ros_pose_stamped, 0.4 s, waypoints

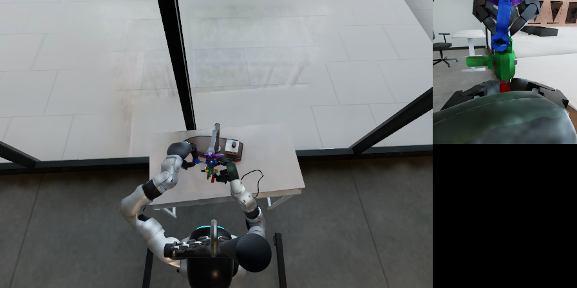R 317 -4 225, 22 97 -7, 98 -22 0, 12, tips -28 77 130, -23 91 128, -57 44 58. L 330 66 287, -16 -55 -82, 96 -28 0, 16, tips 21 67 120, 22 87 124, 50 34 46. Camera 26 -8 1100, 42 -2 -91, -2 -100 1
right_pose: {position: {x: 0.3173, y: -0.0041, z: 0.2254}, orientation: {x: -0.569, y: -0.458, z: -0.533, w: 0.426}}
right_gripper: {position: 0.0122}
right_thumb: {thumb_x: -0.0279, thumb_y: 0.0768, thumb_z: 0.1297}
right_index: {index_x: -0.0229, index_y: 0.0906, index_z: 0.1275}
right_middle: {middle_x: -0.0572, middle_y: 0.0439, middle_z: 0.0577}
left_pose: {position: {x: 0.3300, y: 0.0658, z: 0.2867}, orientation: {x: 0.764, y: 0.571, z: -0.239, w: 0.182}}
left_gripper: {position: 0.0156}
left_thumb: {thumb_x: 0.0213, thumb_y: 0.0675, thumb_z: 0.1199}
left_index: {index_x: 0.0219, index_y: 0.0868, index_z: 0.1244}
left_middle: {middle_x: 0.0497, middle_y: 0.0342, middle_z: 0.0463}

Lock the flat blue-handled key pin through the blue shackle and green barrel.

right_pose: {position: {x: 0.3189, y: -0.0050, z: 0.2271}, orientation: {x: -0.568, y: -0.457, z: -0.536, w: 0.427}}
right_gripper: {position: 0.0000}
right_index: {index_x: -0.0230, index_y: 0.0908, index_z: 0.1276}
left_pose: {position: {x: 0.3310, y: 0.0693, z: 0.2860}, orientation: {x: 0.763, y: 0.573, z: -0.239, w: 0.180}}
left_gripper: {position: 0.0000}
left_index: {index_x: 0.0222, index_y: 0.0876, index_z: 0.1246}
